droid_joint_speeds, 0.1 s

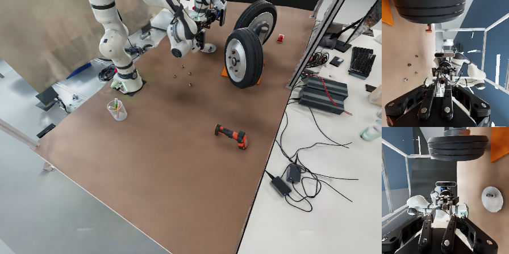R joints 25 4 15 -149 124 107 -68, 284 -21 268, -5 100 0, -1 0 -100, 42. L joints -34 3 -11 -152 -131 109 71, 284 23 263, 3 -100 0, 1 0 100, 20. Camera 853 -1130 863, -29 48 -83, 87 50 -2

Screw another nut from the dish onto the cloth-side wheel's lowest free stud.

[0.02, 0.03, 0.03, 0.05, 0.05, 0.04, -0.01, 0.52, 0.00, 0.00, 0.00, 0.00, 0.00, 0.00, 0.00, 1.00]
